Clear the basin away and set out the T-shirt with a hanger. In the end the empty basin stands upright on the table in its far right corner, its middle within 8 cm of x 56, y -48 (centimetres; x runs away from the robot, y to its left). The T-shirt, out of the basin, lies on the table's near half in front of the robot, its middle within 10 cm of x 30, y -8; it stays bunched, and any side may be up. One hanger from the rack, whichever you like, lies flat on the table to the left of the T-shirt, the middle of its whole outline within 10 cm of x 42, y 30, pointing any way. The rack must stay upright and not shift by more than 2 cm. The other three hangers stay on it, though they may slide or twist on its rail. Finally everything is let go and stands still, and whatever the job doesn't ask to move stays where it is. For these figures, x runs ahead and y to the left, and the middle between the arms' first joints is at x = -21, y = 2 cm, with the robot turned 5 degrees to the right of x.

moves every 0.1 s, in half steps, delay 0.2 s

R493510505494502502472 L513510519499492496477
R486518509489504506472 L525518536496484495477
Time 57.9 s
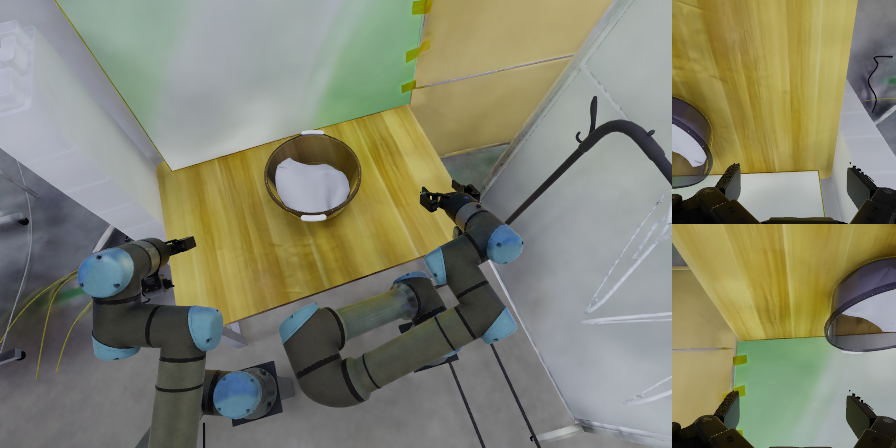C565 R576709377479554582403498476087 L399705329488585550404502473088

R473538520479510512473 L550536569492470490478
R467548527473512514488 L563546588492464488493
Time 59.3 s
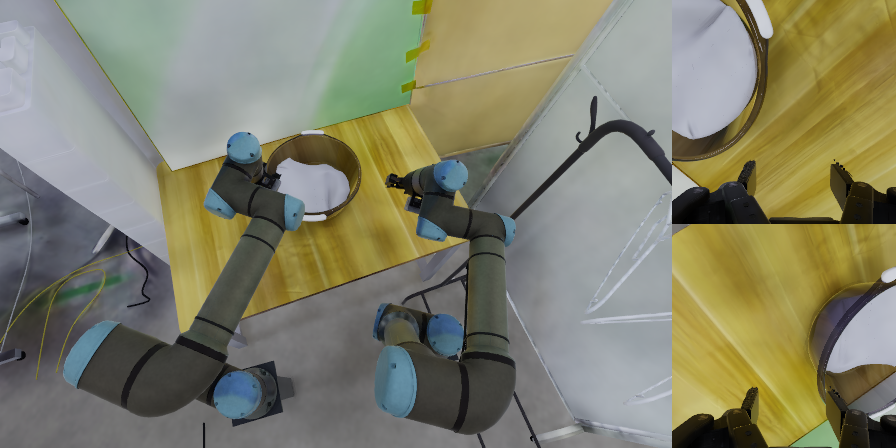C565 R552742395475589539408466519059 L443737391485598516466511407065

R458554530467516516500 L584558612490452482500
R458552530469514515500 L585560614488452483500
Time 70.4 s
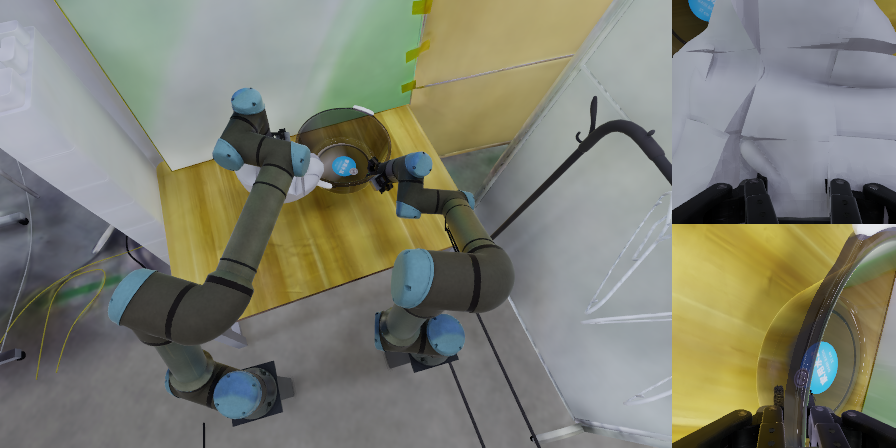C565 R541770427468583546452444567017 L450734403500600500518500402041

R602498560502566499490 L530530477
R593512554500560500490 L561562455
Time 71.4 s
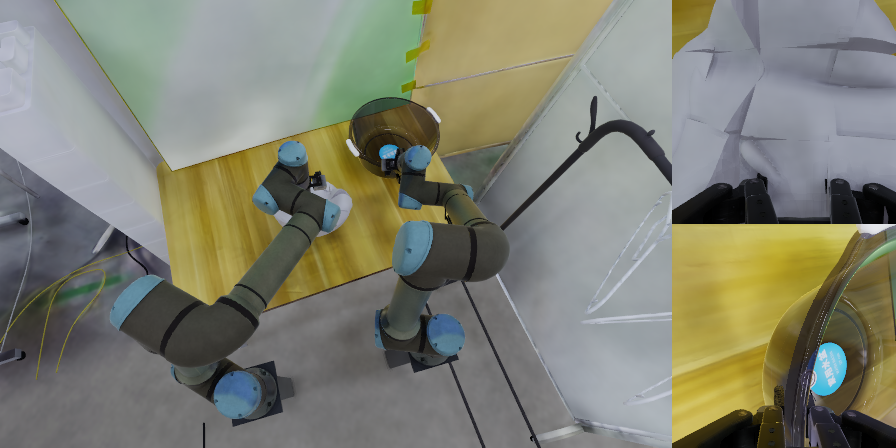C565 R564781441496588548494452588016 L479767382500600500519500402041

R503502501500500500530 L513626489
R503502501499500498518 L501600497
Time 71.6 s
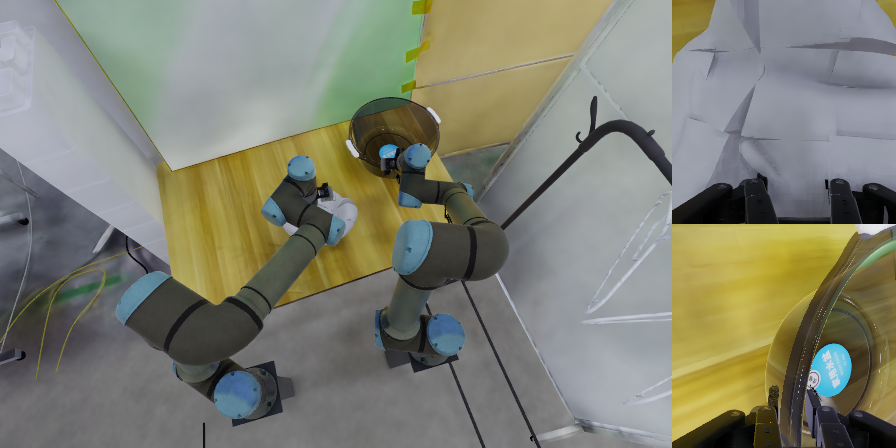C565 R564781441496588548494452588036 L482778380500600500519500402041

R504504501499500498506 L499580498
R502504499 L499558498
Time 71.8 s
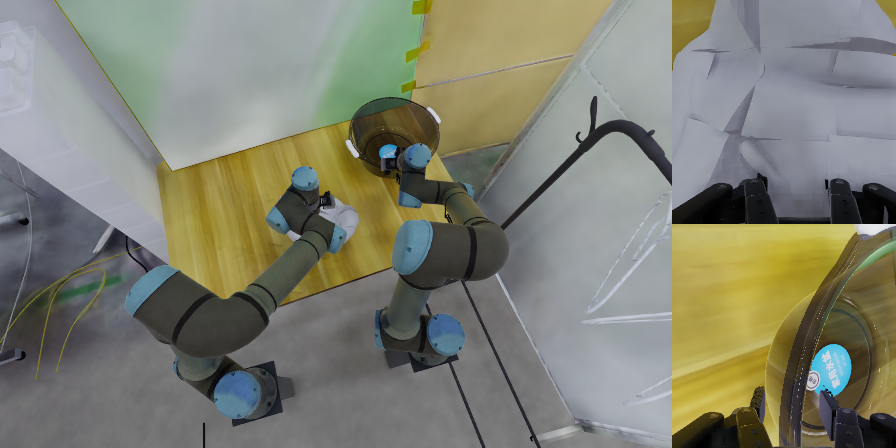C565 R564781441496588548494452588055 L482788379500600500519500402040

L499554498
L501532497498500501529
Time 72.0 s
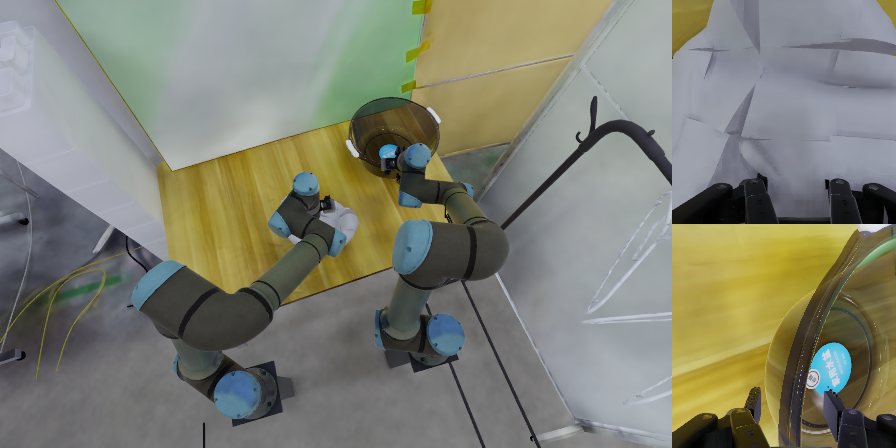C565 R565781441497588547494452588055 L482793379500600500519500402040

L501516497498500501529
L501504497500500500529
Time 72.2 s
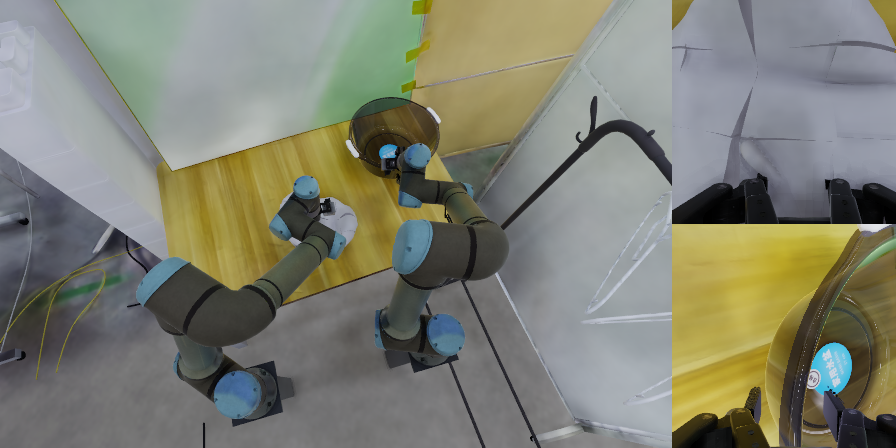C565 R565781441497588547494453588055 L482797379500600500519500402040

L500504500500500500521
L500504500500500500509
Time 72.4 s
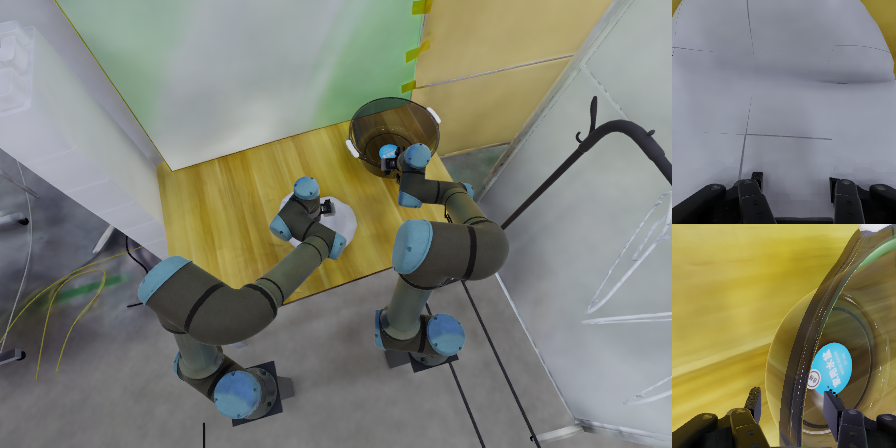C565 R565781441497588547494453588055 L482797379500600500519500402060

hold
hold
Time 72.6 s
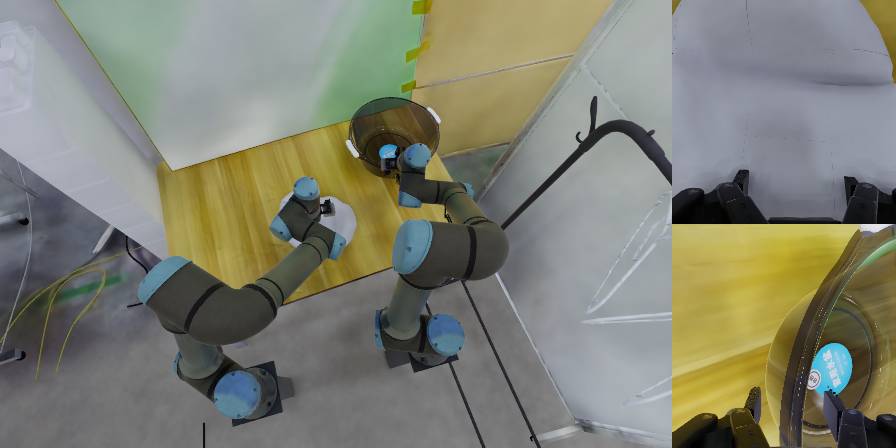C565 R564781441497588547494453588055 L482797379500600500519500402069

hold
hold
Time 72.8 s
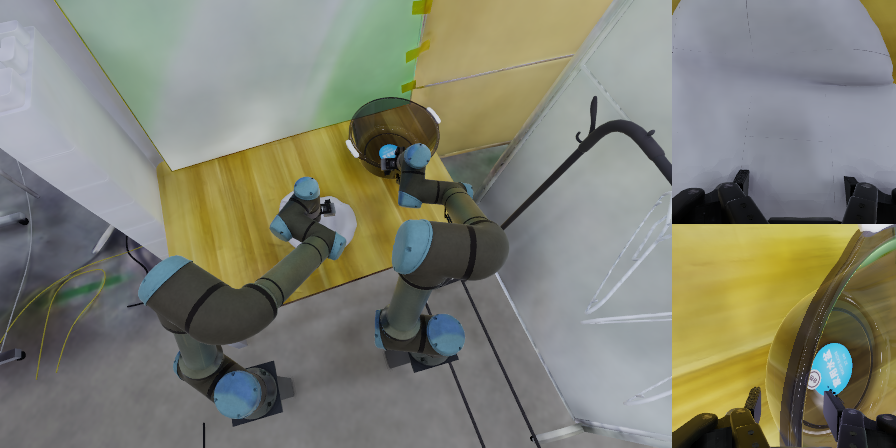C565 R564781441497588547494453588055 L482797379500600500519500402069

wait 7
R502478495 L500476500
R502454489 L500454500
R506408475 L500412500
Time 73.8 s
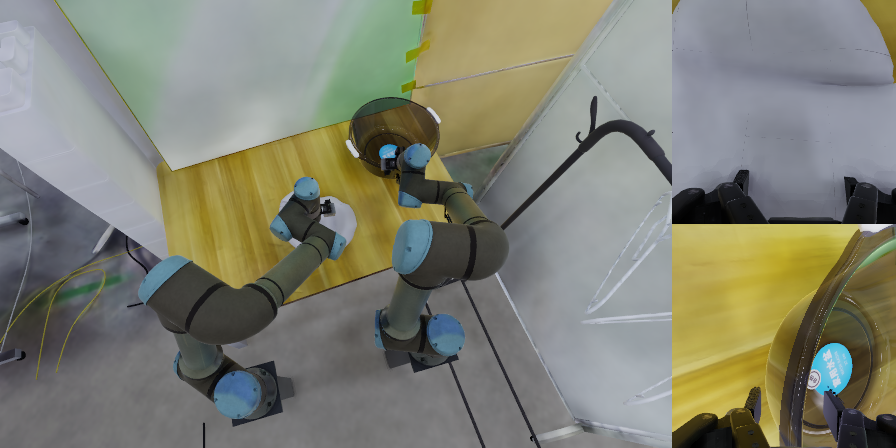C565 R564781441497588547494453588055 L482797379500600499519499402069

R506382464498498501500 L501392502
R517368439492496496500 L492374496502504499519
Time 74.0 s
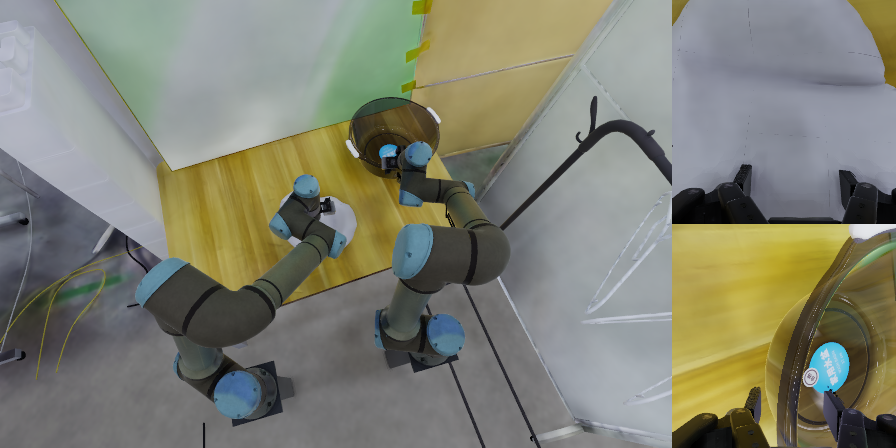C565 R565774439497588547494453588055 L482791379500600499519499402069

R524374424487492494500 L483374489503506501519
R531380408482490491500 L450386467506518504519
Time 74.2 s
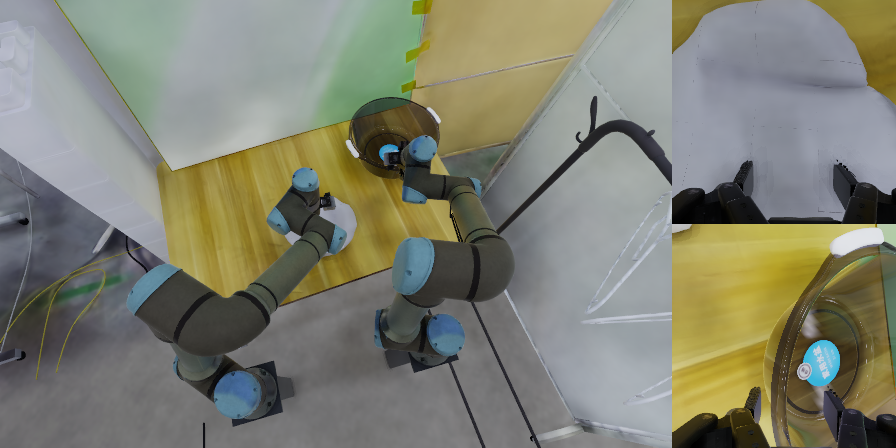C565 R565762434496589545493455589055 L482780379500600499519499402069

R533382406482490491500 L425398450507528508506
R535384401480490490500 L398418432510538511500
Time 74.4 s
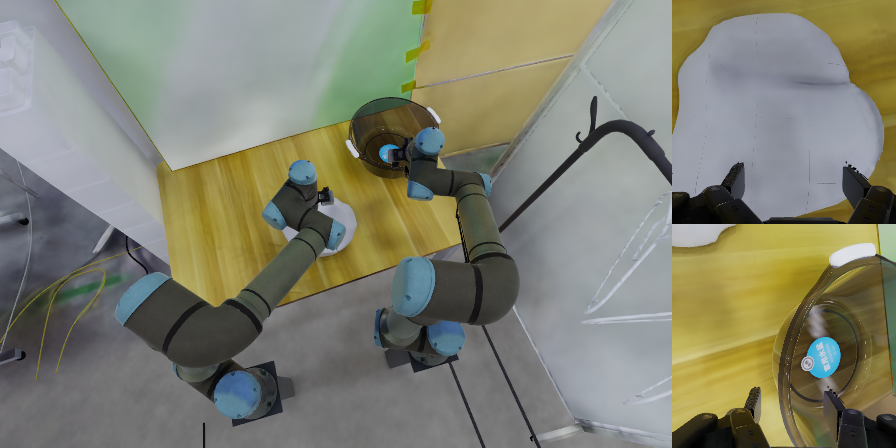C565 R568752426497592540489460591055 L479769377499600500515501401088

R535386401481490490500 L389426427510540511500
R535386401480488490500 L384434422512542511500
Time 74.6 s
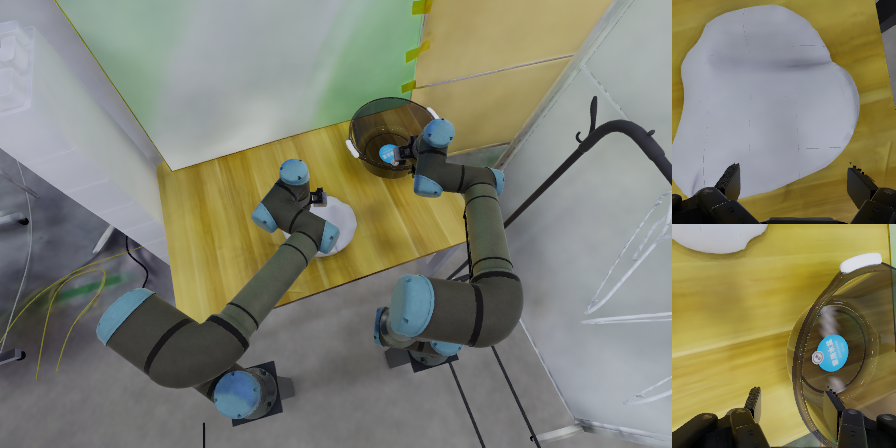C565 R571741417499594534485466593055 L470761371496600503503503400088

R535386401481488490500 L384434422510544511500
R537386400480488490500 L385436422511544513500
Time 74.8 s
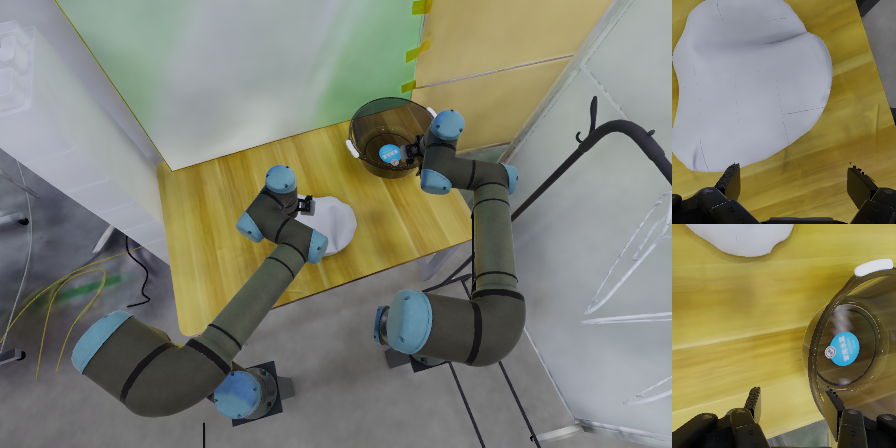C565 R574731408501596528480473594055 L460755364493599508490507401088

R537388400481490490500 L385436422511542513500
R541390401480490492500 L385434420513542512500
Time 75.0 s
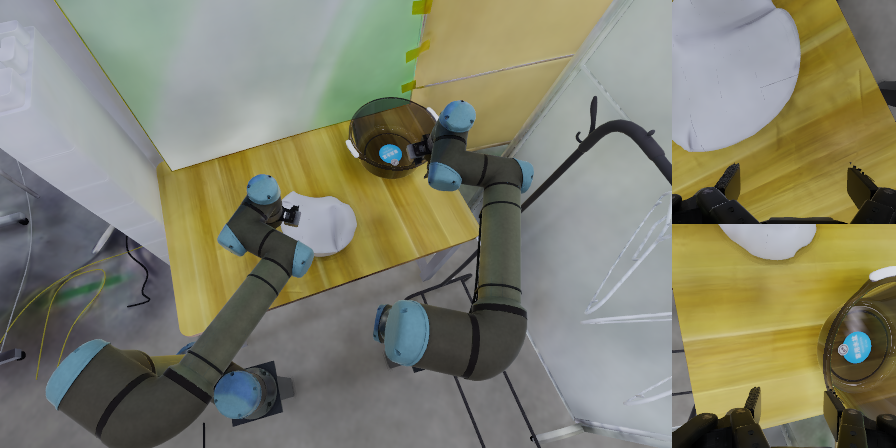C565 R577721399503598522476480595055 L449750357490599512475509404088

R543392398480490492500 L383434420512542511500
R549396398480488490500 L385436422510544511500
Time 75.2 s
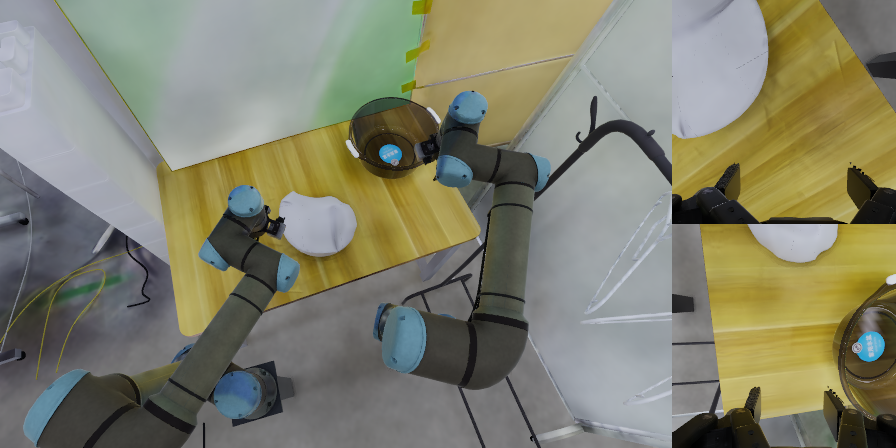C565 R581711390505599516472487595055 L439744350489598517462512408088

R550398395481488490500 L384436422510544511500
R556400395481488490490 L385436422511544513500
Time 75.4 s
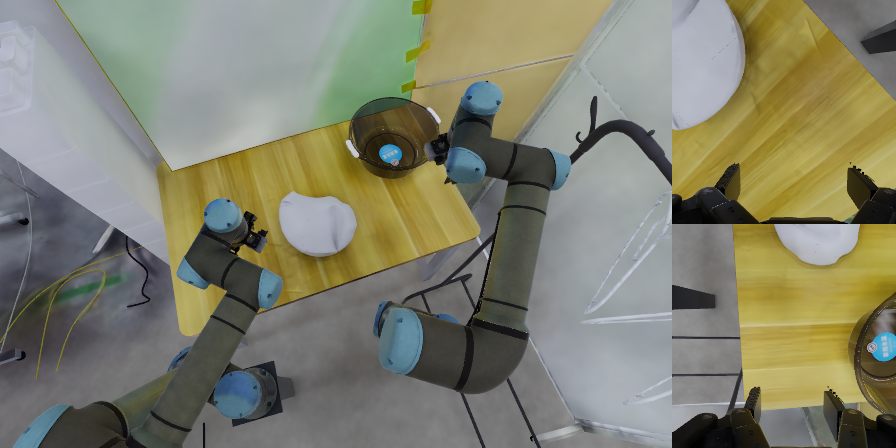C565 R585701380507599509469494595055 L429738343488597522450513415088

R556402395480490490489 L385436420511542513500
R563406395480488490490 L387436419511542513500
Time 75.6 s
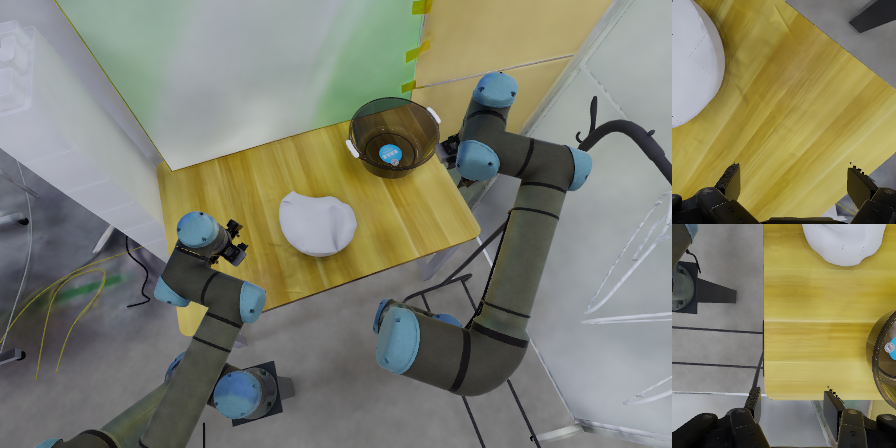C565 R590692371510599504465500594055 L418732336488595527438514423088

R565408395480488490500 L385436420510542511500
R571412394480488492500 L385434422512544511500
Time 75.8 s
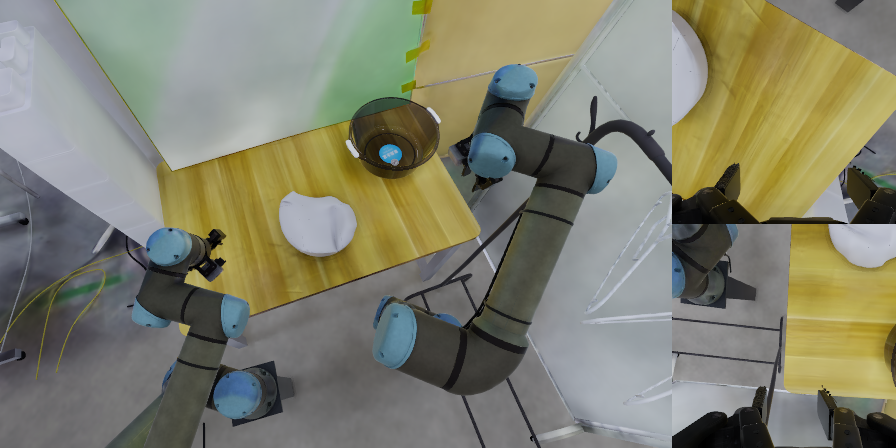C565 R595683361514599497462508592044 L408727328488594532427513433088

R573414394480490490500 L387432421512544511500
R577422394480490490500 L393436425512542511500
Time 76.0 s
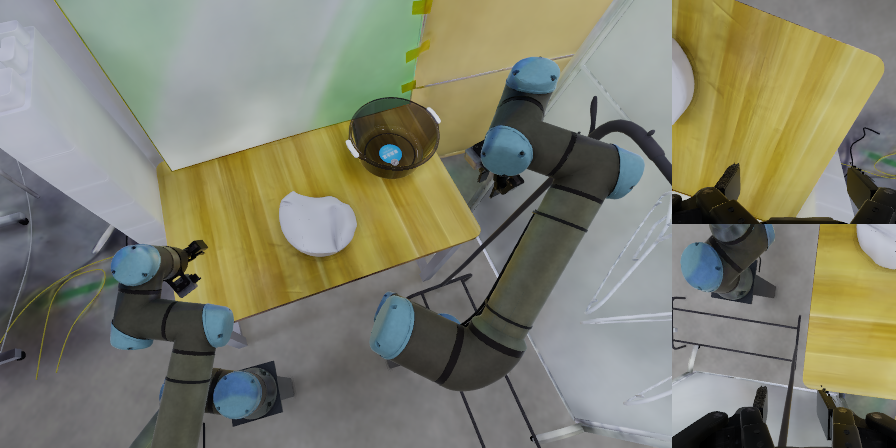C565 R601675352517598491458515590044 L397721321489593536418513444088

R581424393481490490500 L398440428510538511500
R584428394482490491500 L422456447507528508500
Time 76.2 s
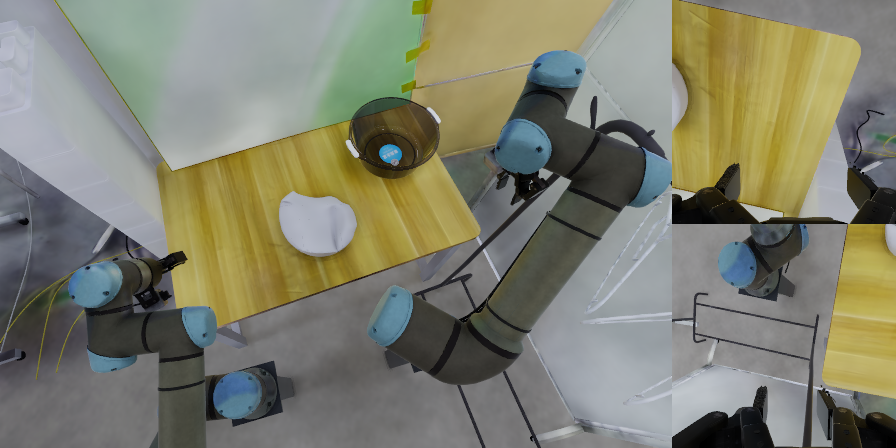C565 R608668342520597486456522587044 L387715314492591541411512456088

R585428392482490491500 L444466460506520506500
R585428394480490492500 L474484481503510503500
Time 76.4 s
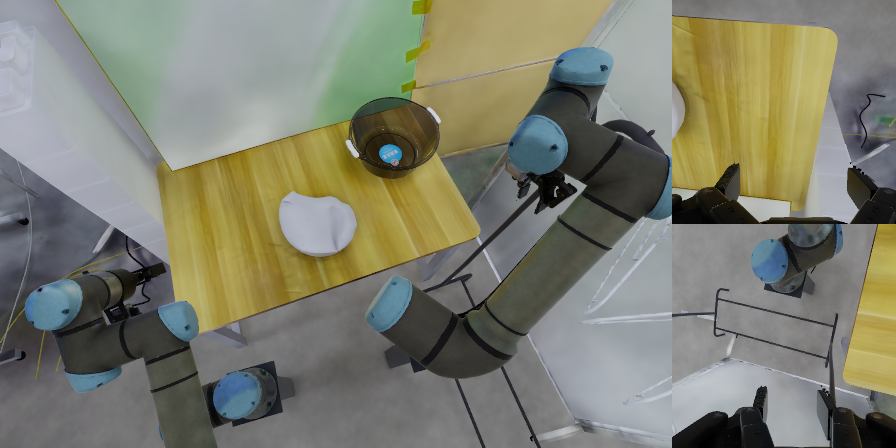C565 R616661333523595481454528584044 L379711308493589544406510466088

R585428392480488490500 L488492491
R581430399482490491500
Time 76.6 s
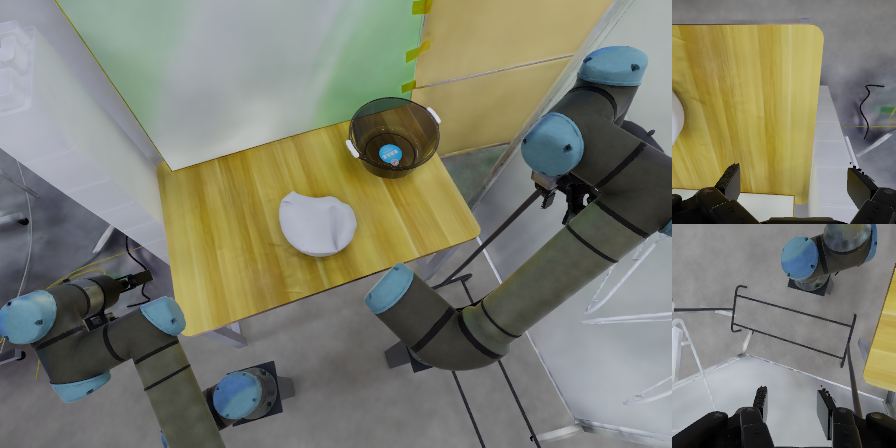C565 R624655323526593476452534581044 L376709306494589546405509470088

R578436402482490491500
R559450426487494494500
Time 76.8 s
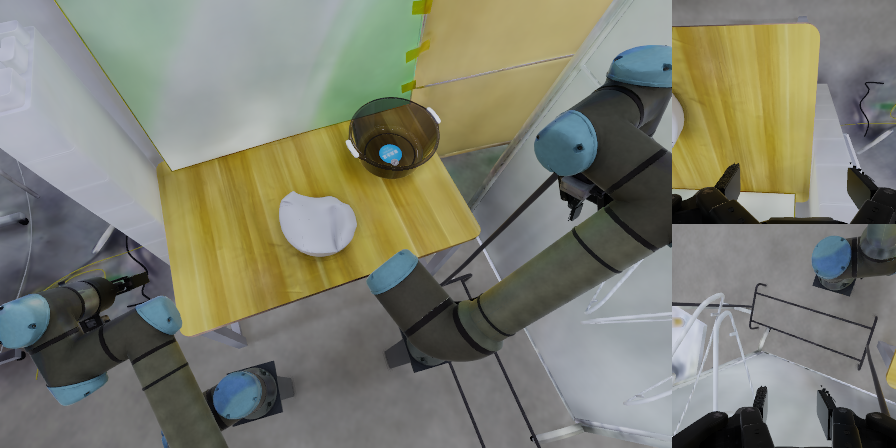C565 R631648313530591471450541576044 L376709306494589546405509470088

R543464447490494495500
R519482476
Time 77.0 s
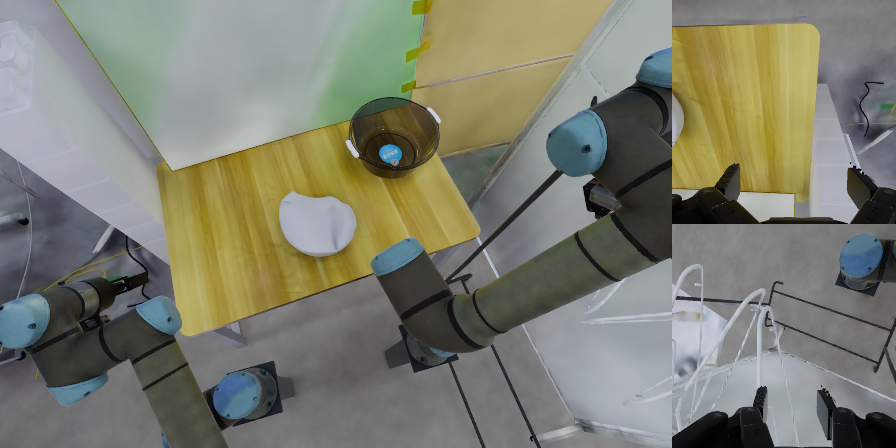C565 R638643305533589467449546573044 L376709306494589546405509470088

R509492488
hold
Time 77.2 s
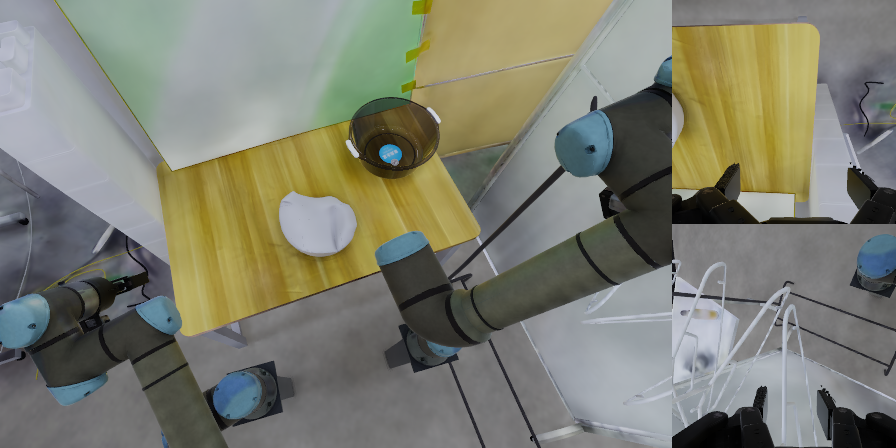C565 R640641303534588466449547572044 L376709306494589546405509470088

hold
hold
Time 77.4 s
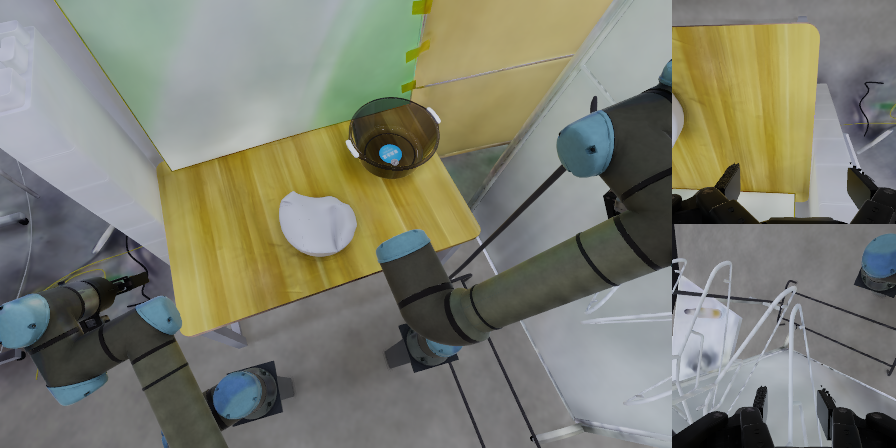C565 R640641302534588466449548572044 L376709306494589546405509470088

hold
R503522490
R509544482501502497500
R513570472
R519578470503504497500
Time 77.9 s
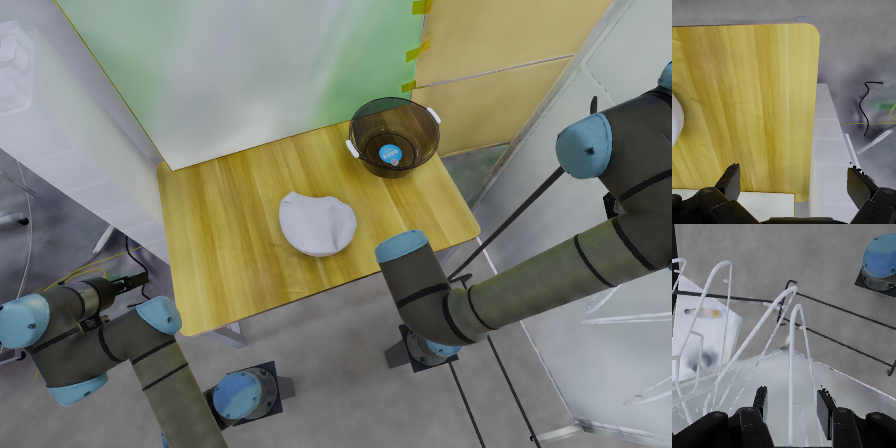C565 R641644301534588466449548572044 L376709306494589546405509470088

R522576471
R523566475
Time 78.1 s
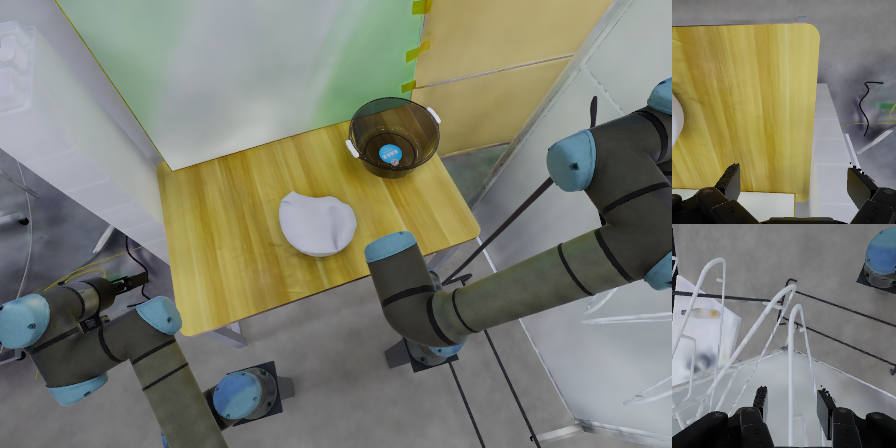C565 R642651298535587466450548573044 L376709306494589546405509470088

R521552480
R517546481
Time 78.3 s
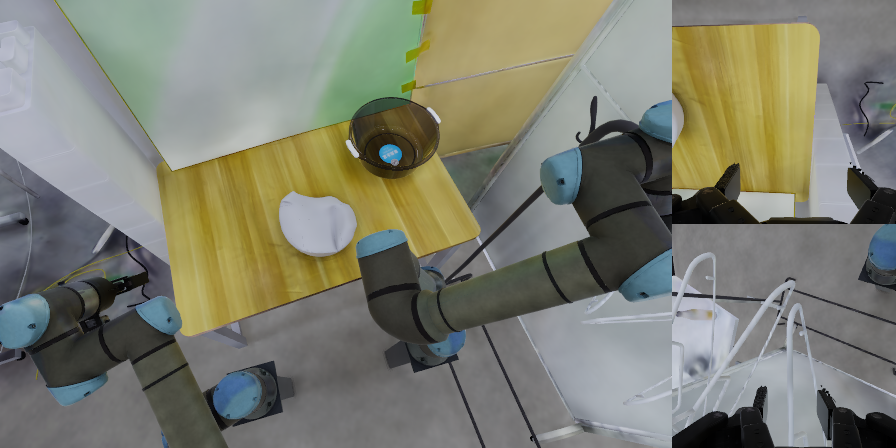C565 R645657296535588467451547573044 L376709306494589546405509470088

R509526490500500500460
R503512497500500500460
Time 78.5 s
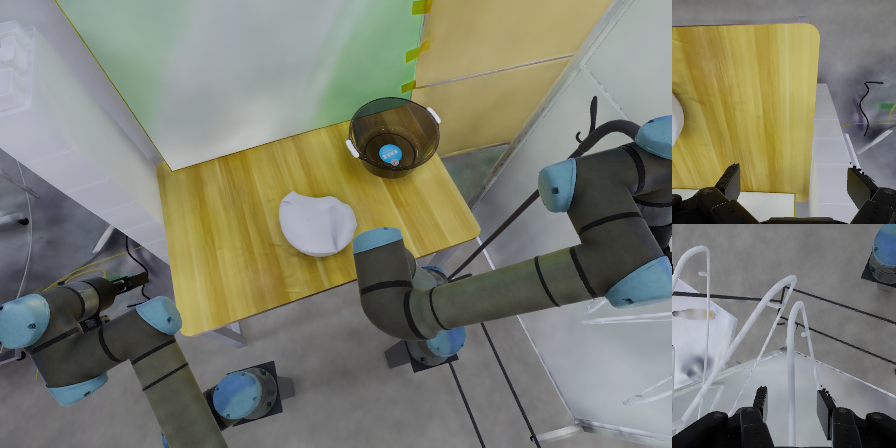C565 R646662294535588467451547573044 L376709306494589546405509470088

R501500502500500500460
R500500500500500500471
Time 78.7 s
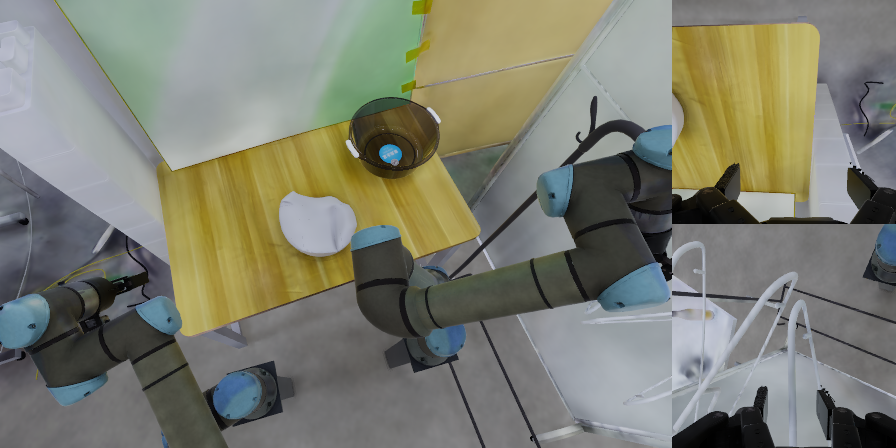C565 R647663294535588467451547573028 L376709306494589546405509470088

R500500500500500500486
R500500500500500500494
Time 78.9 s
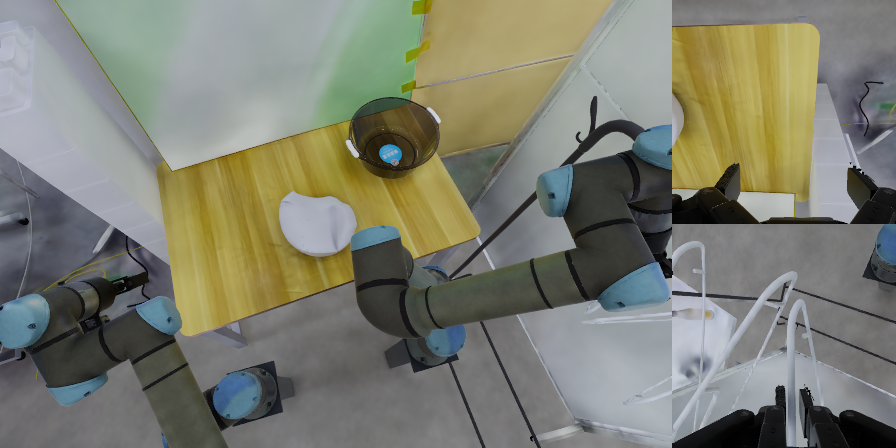C565 R647663294535588467451547573006 L376709306494589546405509470088

R500500500500500500494
R500500500500500500494
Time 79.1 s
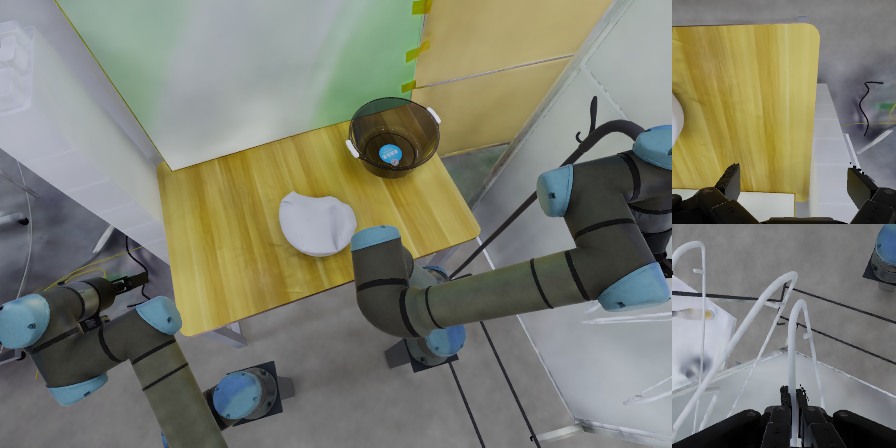C565 R647663294535588467451547573006 L376709306494589546405509470088

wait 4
R500478500
R500458500
R500444500
R500448500
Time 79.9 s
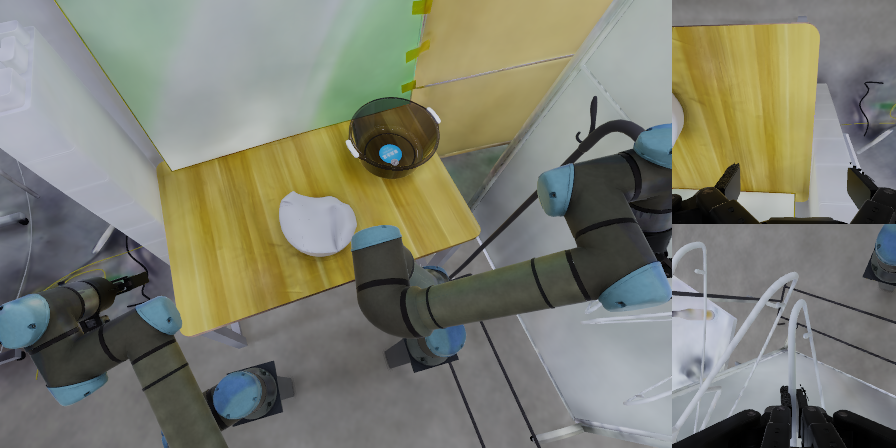C565 R647660294535587467451547573006 L376709306494589546405509470088

R500466500
R500486500
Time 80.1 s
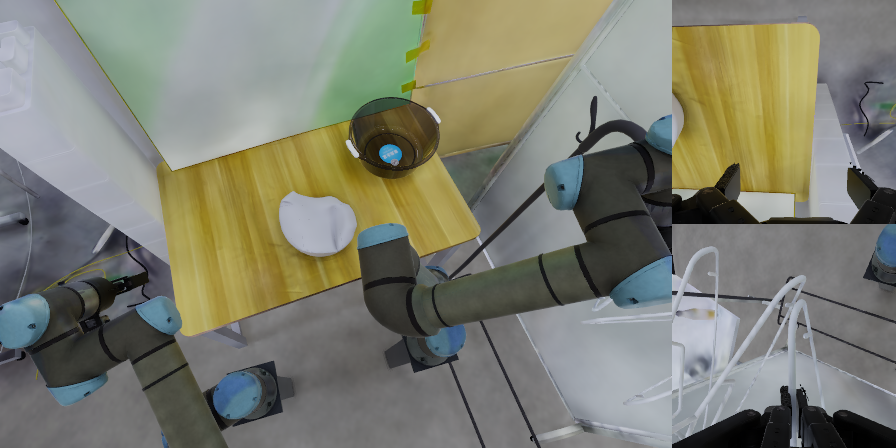C565 R647655294535587467451547573006 L376709306494589546405509470088

hold
hold
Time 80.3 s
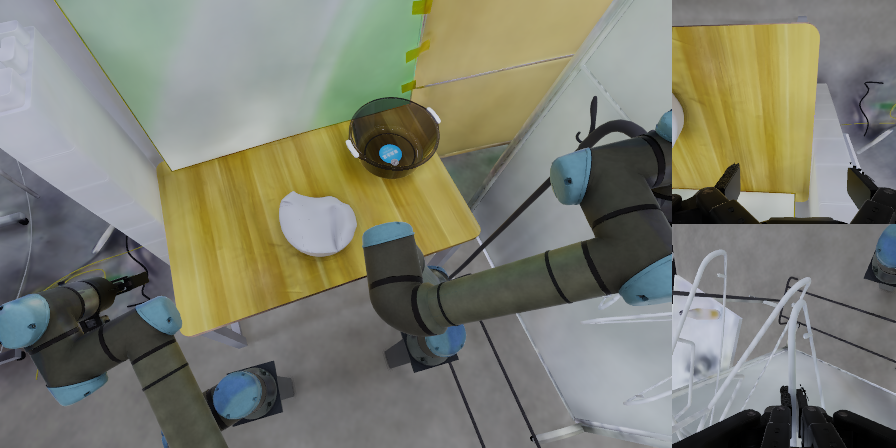C565 R647653294535588467451547573006 L376709306494589546405509470088

R479500505500504500494
R455498512500510500494
R426498518500518500494
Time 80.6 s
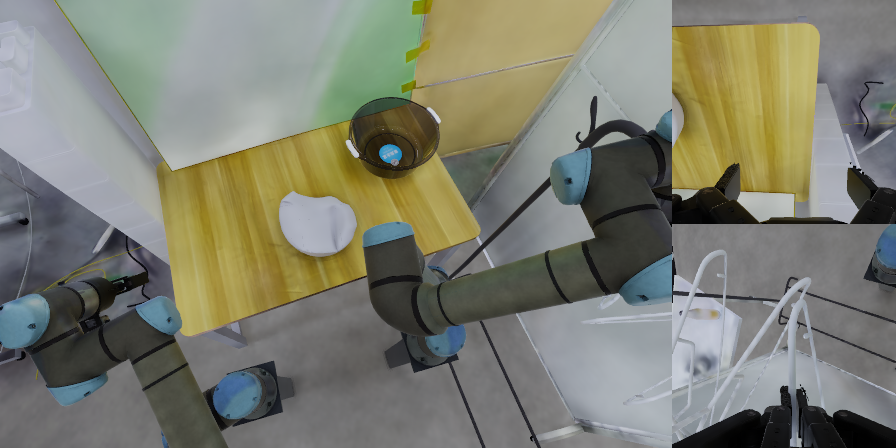C565 R646653294535588467451547573006 L376709306494589546405509470088

R414496520500520500494
R399500521500520500494
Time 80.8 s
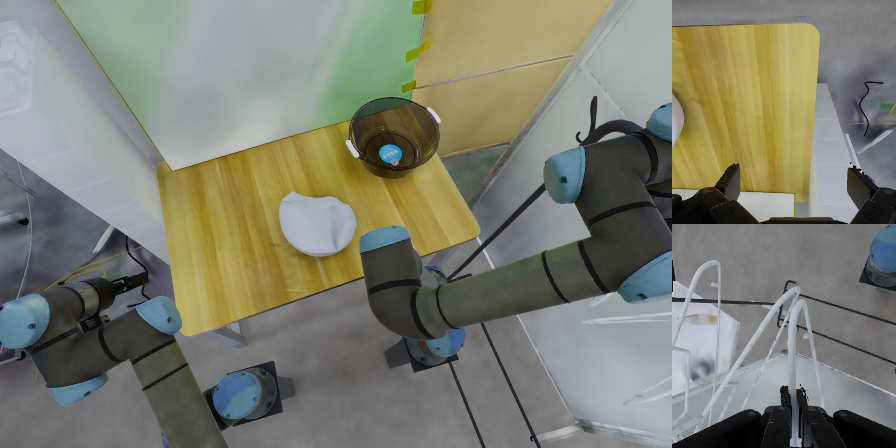C565 R640653295533588465455547576006 L376709306494589546405509470088

R392502519501516502494
R376514514504508505494
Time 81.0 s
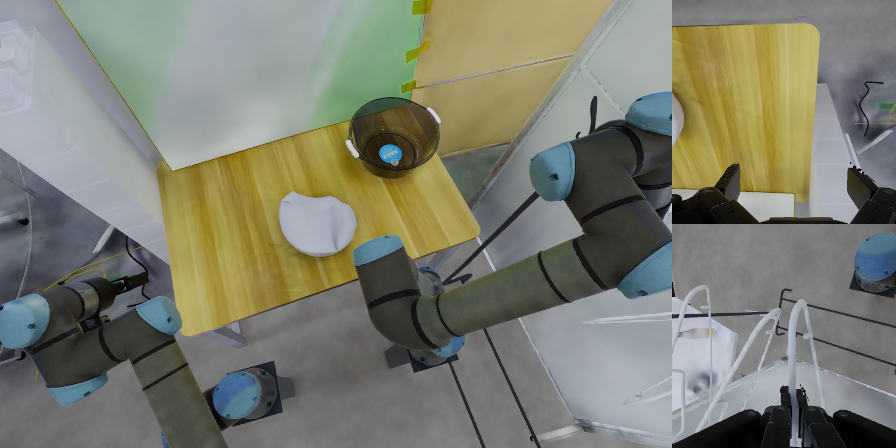C565 R631653297530588463460547579006 L376709306494589546405509470088

R365524509505502509494
R354532507508496510494
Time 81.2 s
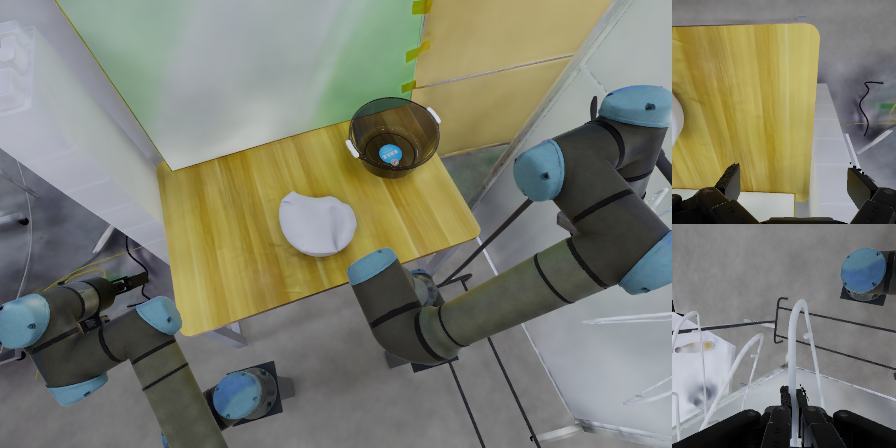C565 R620654299528588462463546580006 L376709306494589546405509470088

R351532506506494511494
R351532506508494512494
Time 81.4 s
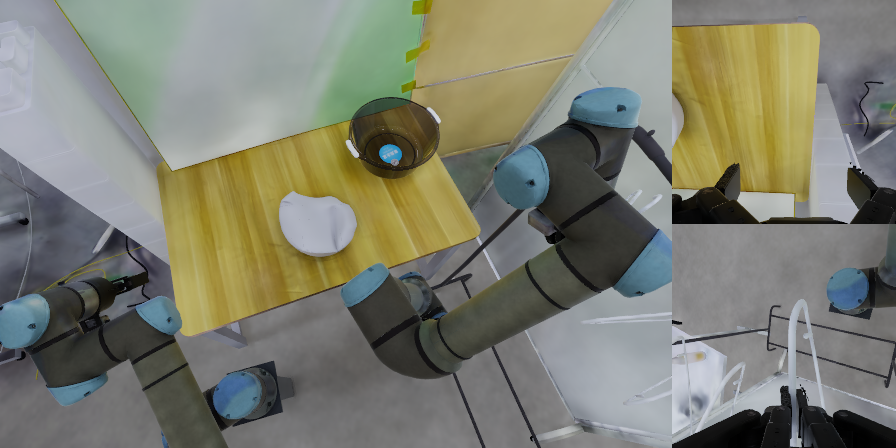C565 R607657299525590464460543581006 L376709306494589546405509470088

R351532506507494513494
R353536510509494514494
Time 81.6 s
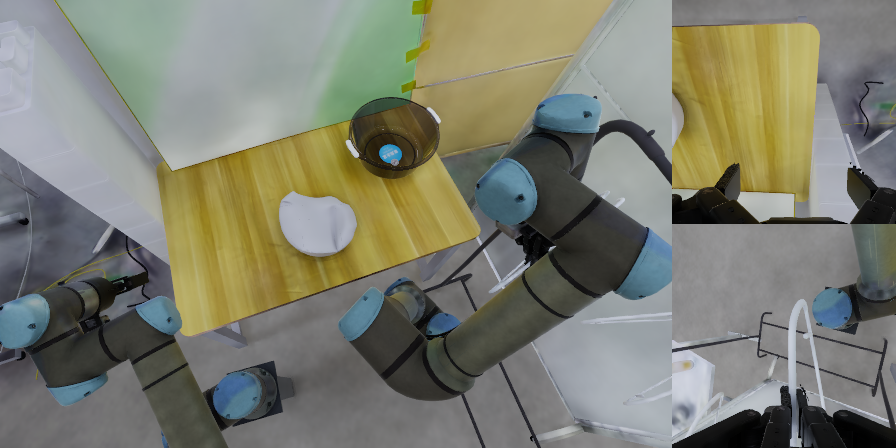C565 R594660300523592467457540581006 L376709306494589546405509470088

R353540511507492513494
R355546517509492514494
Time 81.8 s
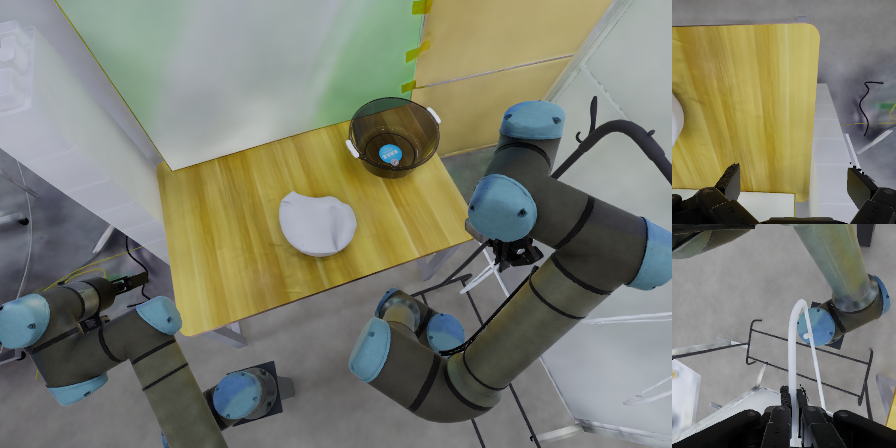C565 R580663301520593470454536581006 L376709306494589546405509470088

R359550520507492514494
R361556526510492516494
